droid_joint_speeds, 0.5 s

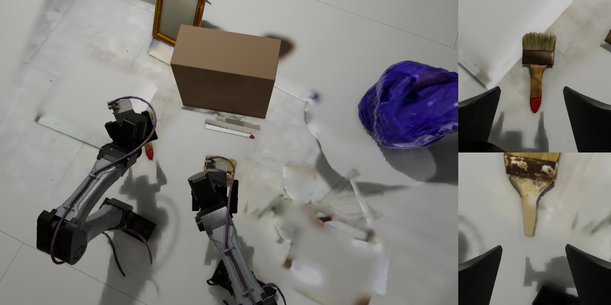R joints 51 74 58 -48 13 23, 193 -28 146, 44 20 -87, 42 -91 1, 86. L joints 5 63 41 -26 -30 -29, 274 323 142, 54 55 -64, 72 -70 0, 86. Camera 66 -144 1178, 26 14 -95, 46 -89 0

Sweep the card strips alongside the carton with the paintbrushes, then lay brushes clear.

done
